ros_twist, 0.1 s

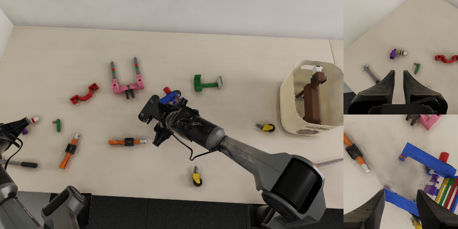R 268 35 133, 33 25 -91, 85 -50 17, 44. L 172 457 246, 47 41 -78, 66 -75 0, 12. Camera -3 0 878, 37 2 -93, 6 -100 0

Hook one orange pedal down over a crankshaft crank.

right_twist: {linear: {x: -0.055, y: 0.196, z: 0.004}, angular: {x: 0.08, y: 0.28, z: 1.03}}
right_gripper: {position: 0.044}
left_twist: {linear: {x: 0.000, y: 0.000, z: 0.000}, angular: {x: 0.00, y: 0.00, z: 0.00}}
left_gripper: {position: 0.012}
